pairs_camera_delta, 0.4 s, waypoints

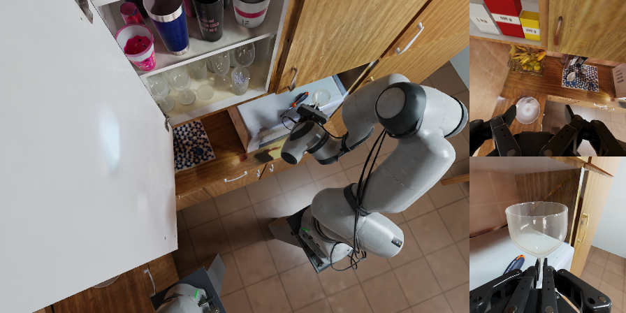R 366 -228 1206, 47 -68 57, 86 48 -13, 10. L -547 268 696, -22 -20 95, 87 -49 10, 89. Camera 1497, 0 -25 -97

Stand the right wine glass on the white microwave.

R: position x=+59 y=-106 z=+35 rotation rx=+0.0 ry=-0.3 rz=-0.6 grip=-9
